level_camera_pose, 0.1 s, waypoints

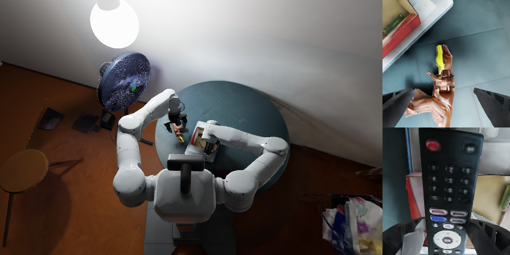R 145 1227 582, 9 96 25, -95 0 32, 47. L -65 1234 662, 11 97 -24, -91 0 -42, 74. Camera 1305, 2 88 48, 100 -2 0
R536807395509596525405500532047 L484809416511597476409500458074

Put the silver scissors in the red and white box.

R536808395508597524405500532001 L484808416511597476409500458075
